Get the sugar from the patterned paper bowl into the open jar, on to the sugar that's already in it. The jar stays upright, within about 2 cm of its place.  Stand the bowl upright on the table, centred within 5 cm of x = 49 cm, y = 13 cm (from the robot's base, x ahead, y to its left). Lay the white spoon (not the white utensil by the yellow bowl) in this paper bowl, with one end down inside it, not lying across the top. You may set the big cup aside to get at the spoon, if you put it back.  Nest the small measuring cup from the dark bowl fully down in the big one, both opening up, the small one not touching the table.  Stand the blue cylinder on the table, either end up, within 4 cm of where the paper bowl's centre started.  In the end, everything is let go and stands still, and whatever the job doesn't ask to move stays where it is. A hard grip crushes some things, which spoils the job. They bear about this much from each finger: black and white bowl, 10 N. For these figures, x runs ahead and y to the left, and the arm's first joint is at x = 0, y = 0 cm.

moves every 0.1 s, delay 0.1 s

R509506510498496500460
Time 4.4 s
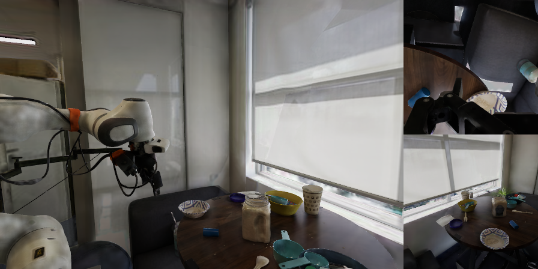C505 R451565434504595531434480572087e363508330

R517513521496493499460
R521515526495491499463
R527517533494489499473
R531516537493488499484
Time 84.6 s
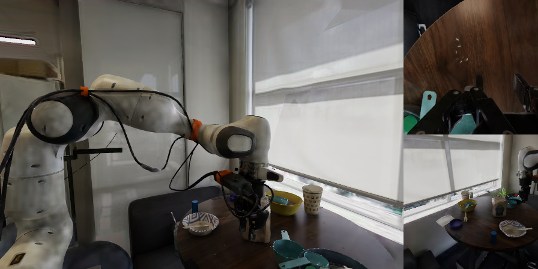C505 R533584393492600494460502592042e425494367

R541501478502507496500
R544500475502508495500
R539501479502506496500
R536502481502506497500
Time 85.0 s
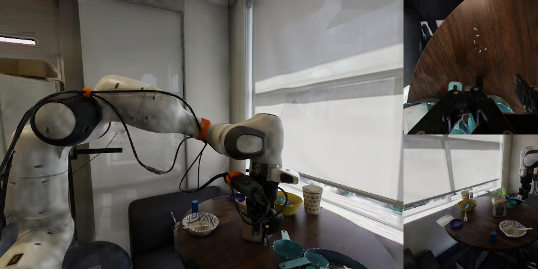C505 R541583386495600497467501595042e429496367

R533502484501505497500
R532502486501504497500
R529502488501504497500
R527503489501503497500
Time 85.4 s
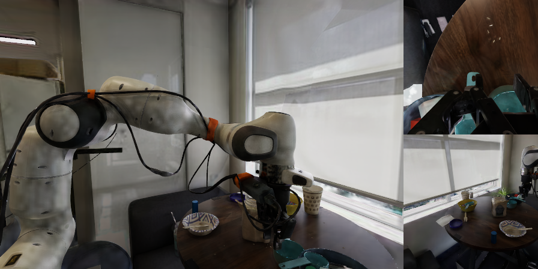C505 R547582381496600498472501596042e432497367

R524503491501503497500
R523503492501502498500
R522503492501502498500
R522503492501502498500
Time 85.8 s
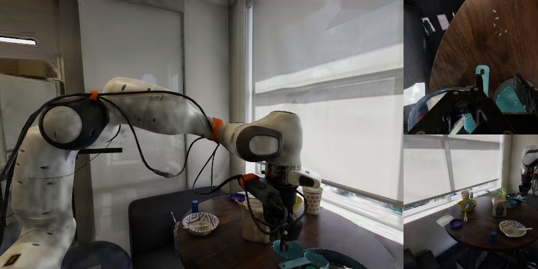C505 R551582378498600499475500597042e434498367

R521504491500502498500
R518504493
R516504496
R515504497
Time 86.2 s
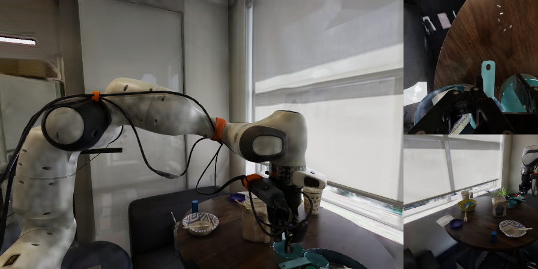C505 R553582376498600500476500597042e435498367

R514504498
R513504498
R513504498
R511504498
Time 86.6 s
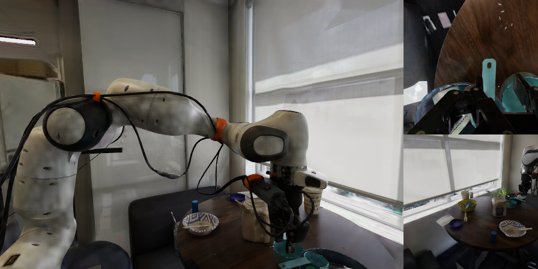C505 R554582376499600500477500597042e436499367

R508504499
R505502500
R502500501
R500498502
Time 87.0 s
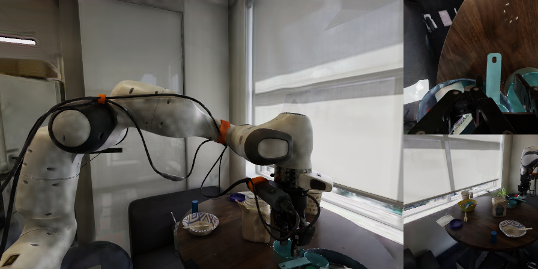C505 R556583375499600499477500597042e438500367

R498498502
R498499501
R497499500
R497499499
